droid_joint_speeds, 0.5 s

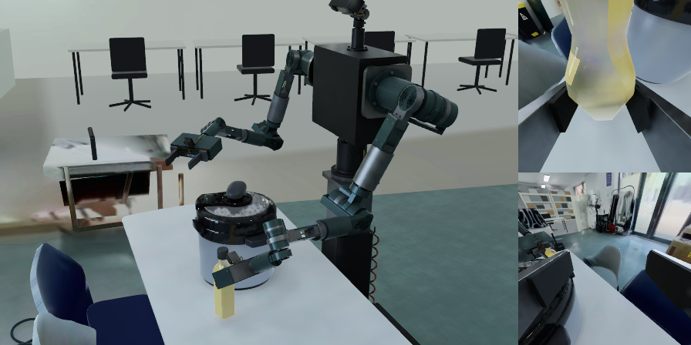R joints -81 73 75 -108 58 41 -35, 567 -109 339, 68 70 -22, 71 -70 0, 78. L joints -114 -97 65 -81 -40 100 84, 548 330 153, 26 -77 -58, -95 -32 0, 43. Camera 939 1680 966, -32 -88 -34, -94 34 0

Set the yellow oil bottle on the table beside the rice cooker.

[0.00, 0.00, 0.00, 0.00, 0.00, 0.00, 0.00, 0.03, -0.08, 0.00, 0.29, -0.03, 0.11, -0.11, -0.40, 1.00]
